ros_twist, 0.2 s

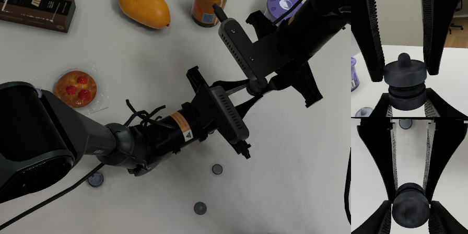R 314 -212 135, -1 15 -99, 86 51 7, 29. L 310 -203 98, 52 -85 -6, -85 -52 -6, 25. Camera 3 -6 708, 39 -10 -92, -1 -99 10

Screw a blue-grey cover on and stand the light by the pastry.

right_twist: {linear: {x: 0.000, y: 0.005, z: -0.021}, angular: {x: 0.01, y: 0.06, z: 0.02}}
right_gripper: {position: 0.017}
left_twist: {linear: {x: 0.000, y: 0.000, z: -0.002}, angular: {x: 0.01, y: 0.01, z: 0.01}}
left_gripper: {position: 0.006}
